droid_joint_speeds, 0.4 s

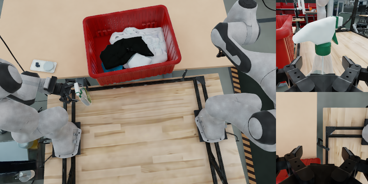R joints -1 -40 0 -153 -1 112 46, 330 -471 302, -1 -1 -100, -100 3 1, 85. L joints 19 -1 3 -166 -52 95 123, 203 333 153, -24 -94 -25, -97 25 0, 85. Camera -183 5 1217, 32 -2 -95, -10 -100 -1

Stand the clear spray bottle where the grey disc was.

[0.00, 0.00, 0.00, 0.00, 0.00, 0.00, 0.00, 0.00, 0.01, 0.00, 0.00, 0.00, 0.00, 0.00, 0.00, 0.00]
